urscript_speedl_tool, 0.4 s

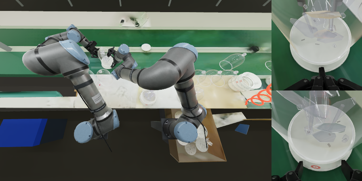R -228 735 555, -47 85 22, 43 0 91, 76. L -369 726 620, 48 85 -22, -42 0 -91, 0. Camera 755, 1 94 33, 100 -1 0

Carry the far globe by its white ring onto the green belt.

speedl(in_tool([-0.007, 0.001, 0.007, 0.00, 0.00, 0.00]), a=5) # right
rq_move(36) # right
speedl(in_tool([-0.007, 0.000, 0.003, 0.00, 0.00, 0.00]), a=5) # left
rq_move(255) # left
